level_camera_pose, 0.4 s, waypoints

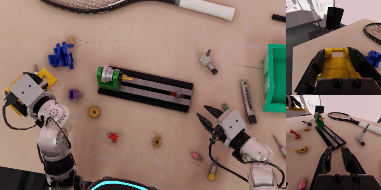R 153 869 205, -66 31 69, 72 -2 70, 24. L -303 814 263, -73 31 60, 65 6 76, 56. Camera 936, 0 96 28, 100 0 0
R538717301434531569572498570024 L424703316427531560565506576056

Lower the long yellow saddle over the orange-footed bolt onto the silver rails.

R539717302435530569572498569024 L448693320462529588592510537015
